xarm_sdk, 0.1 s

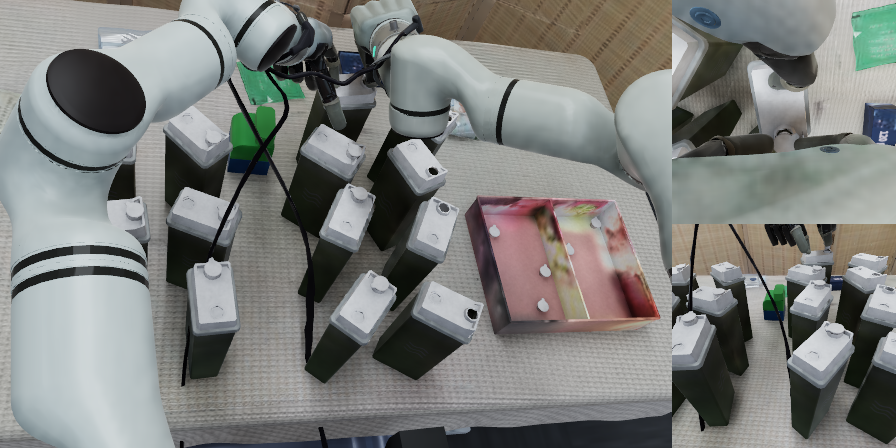R 595 -100 218, 0 0 -100, 100 1 0, 16, tips -11 99 114, -29 113 142, -31 81 89, -41 86 70, -56 84 59. L 538 -40 221, -36 -60 -72, 93 -16 -34, 93, tips -11 71 140, -2 152 148, 13 80 96, 28 85 79, 41 88 64. Camera -5 199 853, 47 -28 -83, -14 -96 25
right.set_servo_cartesian([594.5, -100.2, 217.8, 180.0, -0.3, 90.5])
right.set_gripper_position(141)
right.move_thumb(-11.5, 99.5, 114.3)
right.move_index(-28.9, 113.3, 142.4)
right.move_middle(-30.6, 80.9, 89.5)
right.move_ring(-40.8, 86.3, 69.9)
right.move_little(-55.8, 84.1, 58.9)
left.set_servo_cartesian([538.4, -40.0, 220.7, -154.8, 37.6, 96.5])
left.set_gripper_position(845)
left.move_thumb(-11.2, 71.4, 140.0)
left.move_index(-1.5, 152.0, 148.4)
left.move_middle(13.5, 79.8, 96.2)
left.move_ring(27.6, 85.3, 78.9)
left.move_little(41.4, 87.5, 63.5)

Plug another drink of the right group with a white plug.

right.set_servo_cartesian([594.3, -101.2, 210.5, 180.0, -0.1, 90.6])
right.set_gripper_position(0)
right.move_thumb(-11.6, 99.2, 114.8)
right.move_index(-29.0, 113.5, 142.5)
right.move_little(-55.7, 84.1, 58.8)
left.set_servo_cartesian([536.6, -38.6, 217.6, -154.2, 37.1, 96.9])
left.set_gripper_position(850)
left.move_index(-1.6, 152.5, 148.3)
